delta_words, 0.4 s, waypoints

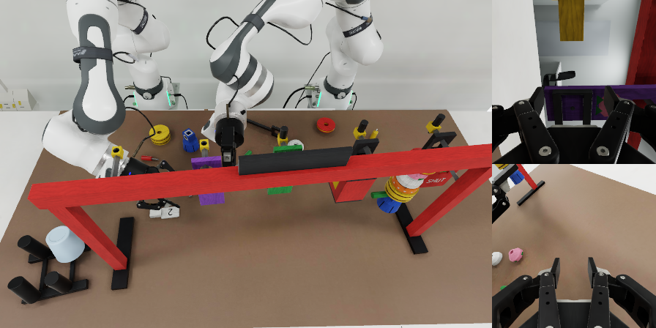R -166 720 404, 81 56 -18, -46 41 -79, 41. L -32 591 386, 0 -2 -100, -1 -100 2, 70. Camera 876, 1 81 58, 100 -2 0

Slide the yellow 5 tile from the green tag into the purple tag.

R right 107 up 77 away 2 tipaway 27 cw 25 tipright 30 open 1 L right 123 up 1 away 30 tipaway 1 open 6
